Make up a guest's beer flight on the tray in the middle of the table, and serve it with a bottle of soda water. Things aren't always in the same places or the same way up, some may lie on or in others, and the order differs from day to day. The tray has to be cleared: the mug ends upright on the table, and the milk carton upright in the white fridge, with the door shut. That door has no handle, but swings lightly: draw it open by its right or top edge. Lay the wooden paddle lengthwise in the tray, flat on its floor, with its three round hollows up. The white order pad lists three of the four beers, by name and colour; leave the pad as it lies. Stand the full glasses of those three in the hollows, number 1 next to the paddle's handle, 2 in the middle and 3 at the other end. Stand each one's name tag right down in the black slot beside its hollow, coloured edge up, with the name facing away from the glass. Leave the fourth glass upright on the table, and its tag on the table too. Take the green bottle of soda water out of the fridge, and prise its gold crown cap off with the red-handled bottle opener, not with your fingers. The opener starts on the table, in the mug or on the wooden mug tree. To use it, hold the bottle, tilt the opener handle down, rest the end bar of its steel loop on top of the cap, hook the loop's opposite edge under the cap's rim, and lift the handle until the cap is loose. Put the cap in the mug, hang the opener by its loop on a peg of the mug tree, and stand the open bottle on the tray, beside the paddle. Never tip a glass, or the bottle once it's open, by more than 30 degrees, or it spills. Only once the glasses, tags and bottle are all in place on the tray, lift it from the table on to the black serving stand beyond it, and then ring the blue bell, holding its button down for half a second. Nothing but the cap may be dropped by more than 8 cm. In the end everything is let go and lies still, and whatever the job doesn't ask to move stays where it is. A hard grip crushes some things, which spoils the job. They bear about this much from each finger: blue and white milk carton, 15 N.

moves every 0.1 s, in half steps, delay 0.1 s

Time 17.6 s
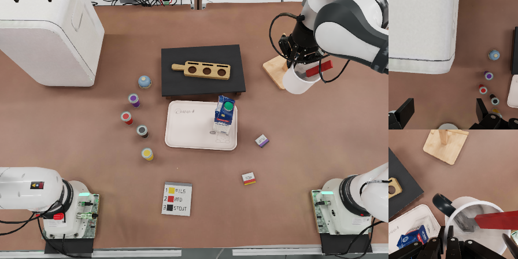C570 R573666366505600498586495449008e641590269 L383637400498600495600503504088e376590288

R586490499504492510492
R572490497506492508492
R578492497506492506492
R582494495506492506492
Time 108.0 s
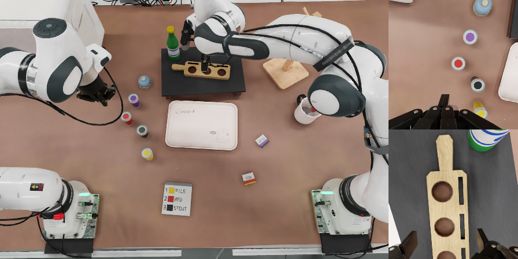C570 R508733413501600498512501599087e590636334 L419697350501600500599499514001e382597240

R484552506502498502500
R484550508
R486544508
R486532508
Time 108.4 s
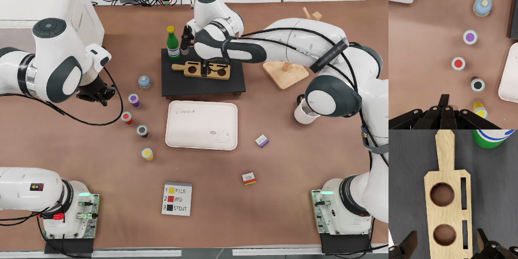C570 R507740413500600498511502599087e590638335 L419696350501600500599499514001e382597239

R488528508
R488526508
R488528508
R488530508
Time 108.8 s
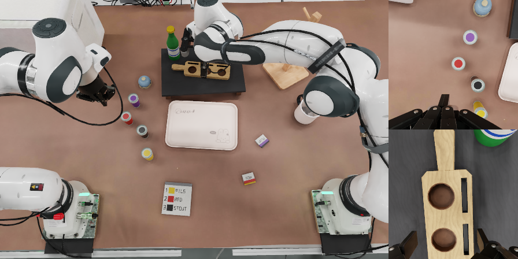C570 R507742413500600498511502599087e589639335 L419696350501600500599499514001e382597239

R490532508
R490526508
R490520508
R490516508
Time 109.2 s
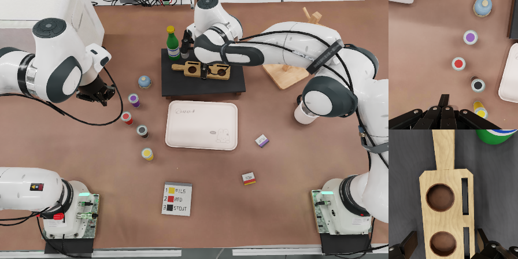C570 R507745412500600498511502599087e589640335 L419696350501600500599499514001e382597239

R490512508
R490512508
R490508506
R492504506
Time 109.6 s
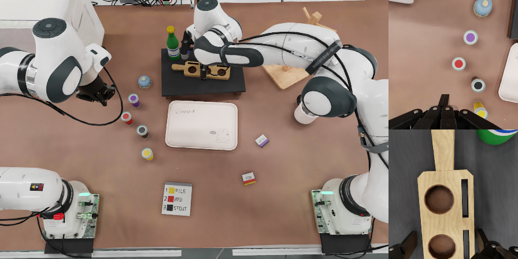C570 R507746413500600499511501599087e589641336 L419696350501600500599499514001e382597239

R494500506
R498498506
R500498504
hold
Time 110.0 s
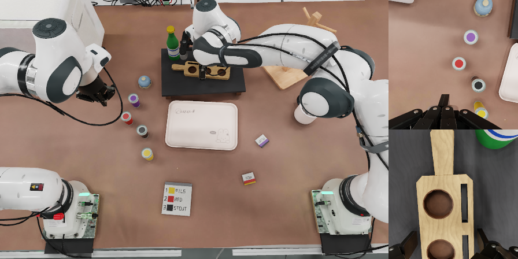C570 R505746414499600499511501599087e588642336 L418697349500600500599500514001e382597239

R504500500
R506500498
R506500498
R504500498
R504500498
R502500496
R502498498
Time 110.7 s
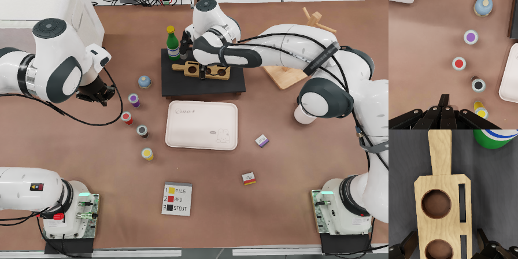C570 R506747414500600499511501599087e588642336 L418697349500600500599500514001e382597239

hold
R502498500500500500460
R500498500500500500460
R500498500500500500460
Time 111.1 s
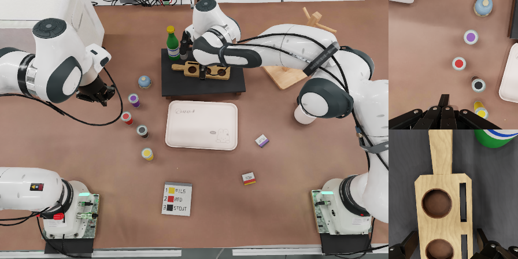C570 R506746414500600500511500599071e588642336 L418697349500600500599500514001e382597239

R500502496500502500460
R500502496500500500460
R500500496500502500460
hold
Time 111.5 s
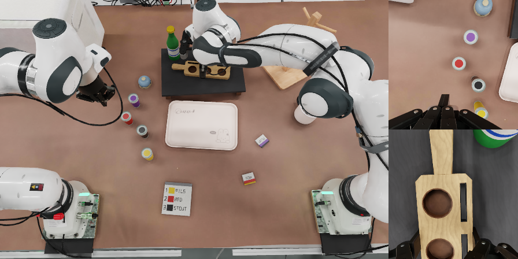C570 R506746414500600500511500599071e588642336 L419697349500600500599500514001e382597239

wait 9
R500476496
R498450492
R494420468
R493396444
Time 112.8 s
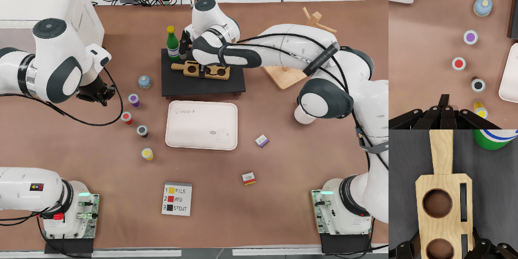C570 R505745413500600500511500599071e588641335 L419697350501600500599499514001e382597239

R493400418498498500490
R495414402
R499434394
R505456416
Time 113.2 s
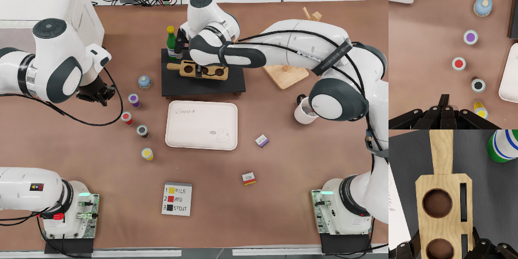C570 R502733404501600501511499599071e589632330 L419697350501600500599500514001e382597239

R505468420
R503474420500498504490
R499474410
R499476424
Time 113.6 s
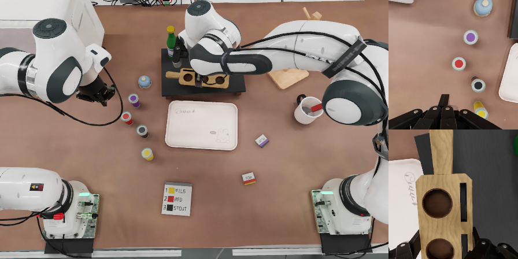C570 R502730390502600500510500599071e591622324 L419697350501600500599500514001e382597239

R499478420
R501482416
R501488408500498504490
R501488424
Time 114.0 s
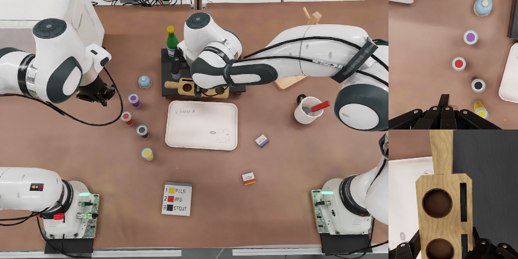C570 R501729379502600500510500600071e592617319 L419697350501600500599500514001e382597239

R503494424
R505500422500498506490
R507508416500498506490
R505504430
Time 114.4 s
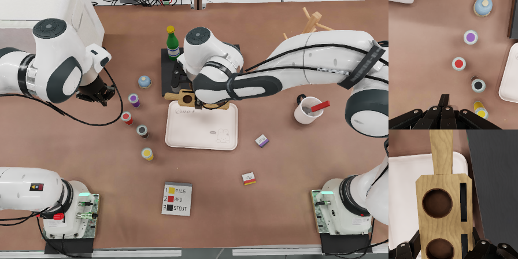C570 R502732368502600499509500600071e594613315 L419697350501600500599500514001e382597239

R507510428
R507514428
R507522422
R505512442
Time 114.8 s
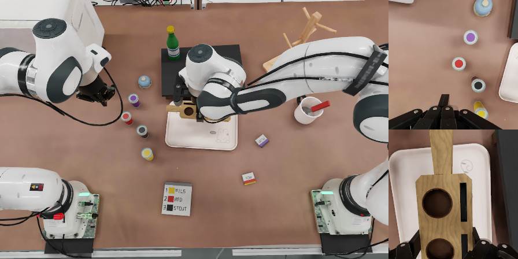C570 R503736356502600499509501600071e595610312 L419697350501600500599500514001e382597239

R507520444
R506524448502498504490
R504524454502496504490
R502530462504496504490
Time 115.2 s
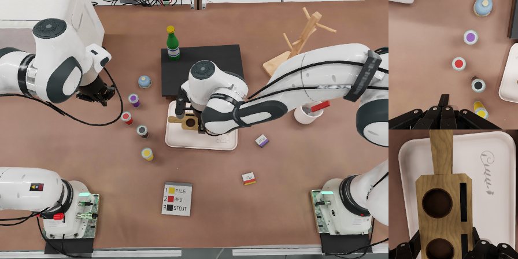C570 R505743347502600498509502600071e594609310 L419697350501600500599500514001e382597239

R498528474504496504490
R496528486504498504490
R492522496504498504490
R488522504504498504490
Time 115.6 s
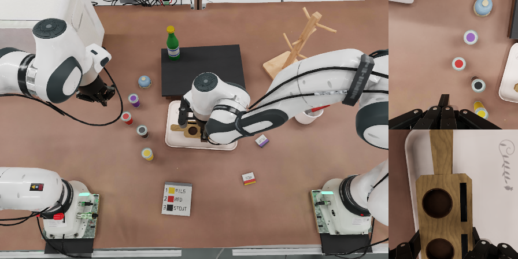C570 R507748341502600498508502600071e593609309 L419697350501600500599500514001e382597239

R484520508504498504490
R482520510504498504490
R482520510
R482518512
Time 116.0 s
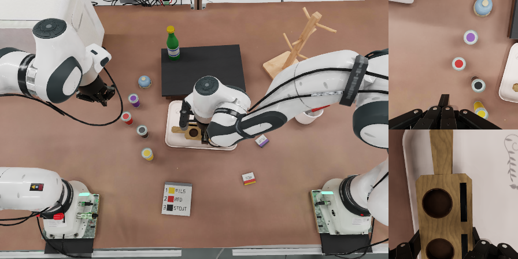C570 R508752341502600498508502600071e593610310 L419697350501600500599500514001e382597239

R482518512
R482518512
R480512512
R480506512
